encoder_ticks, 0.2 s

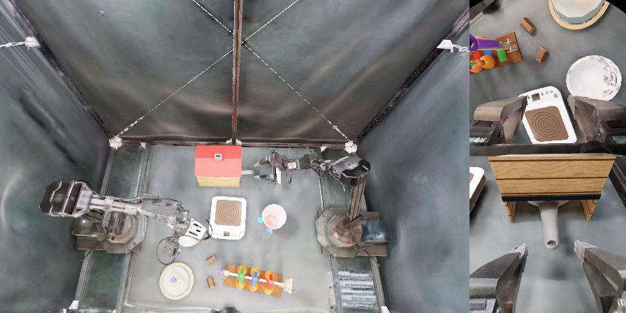R joints -59 23 39 105 55 -150, 270 -112 50, 0 91 -41, 100 0 -1, 50. L joints -2 -12 27 -9 59 115, -48 127 172, -16 -26 -95, 40 87 -30, 56. Camera -226 7 1233, 43 -1 -90, 2 -100 2
1378,2313,2489,3248,2674,346,50,2020,1911,2358,1943,2722,3352,56

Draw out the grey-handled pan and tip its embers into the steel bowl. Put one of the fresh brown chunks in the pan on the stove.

1378,2313,2489,3248,2674,346,50,1937,1951,2360,1986,2713,3342,56
